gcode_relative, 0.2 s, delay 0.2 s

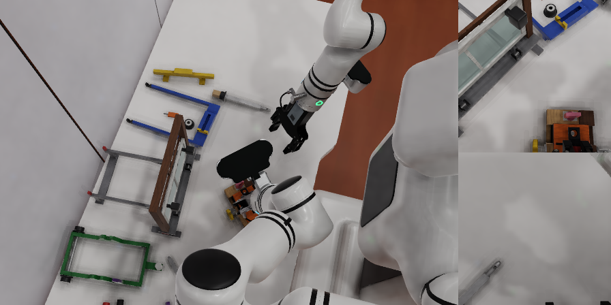R 229 -146 63, 21 22 -95, -71 70 0, 53. L 260 4 58, 24 -25 -94, -70 -71 0, 13. Camera 227 260 949, 11 -36 -93, -96 -29 0

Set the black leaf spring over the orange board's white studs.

T1 G91 G1 X0.0 Y0.0 Z0.0 A0.0 B0.0 C0.0 S52.7
T2 G91 G1 X-0.2 Y0.1 Z0.3 A0.0 B0.0 C0.0 S0.0
